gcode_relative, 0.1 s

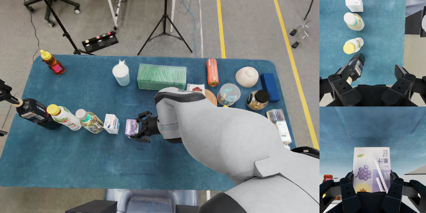R 419 65 81, -2 83 -55, -100 -1 2, 55. L 358 376 365, -1 0 -100, -100 1 1, 85. Camera 230 -57 839, 37 1 -93, 6 -100 1

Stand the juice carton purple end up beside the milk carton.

T1 G91 G1 X0.1 Y0.1 Z0.6 A0.1 B0.1 C-0.1 S15.4
